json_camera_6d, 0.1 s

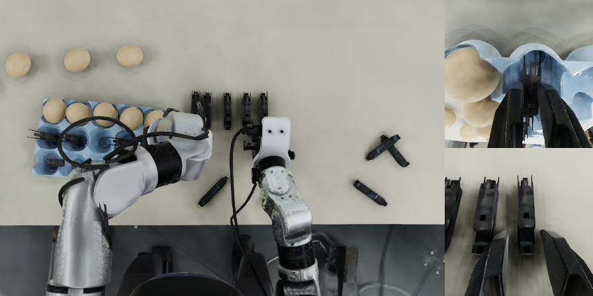R 80 -44 881, -6 -71 70, 100 0 8, 27. L -133 -6 835, -42 8 90, -6 99 -12, 13. Camera 864, 6 -17 -98
{"right": {"position": [0.080, -0.044, 0.881], "rotation": [0.054, -0.704, -0.708, 0.997, -0.003, 0.079], "gripper": 0.027}, "left": {"position": [-0.133, -0.006, 0.835], "rotation": [0.904, 0.104, 0.414, -0.061, 0.991, -0.118], "gripper": 0.013}}

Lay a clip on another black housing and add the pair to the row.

{"right": {"position": [0.082, -0.042, 0.876], "rotation": [0.055, -0.704, -0.708, 0.997, 0.002, 0.076], "gripper": 0.027}, "left": {"position": [-0.133, -0.006, 0.831], "rotation": [0.903, 0.107, 0.415, -0.062, 0.991, -0.120], "gripper": 0.000}}
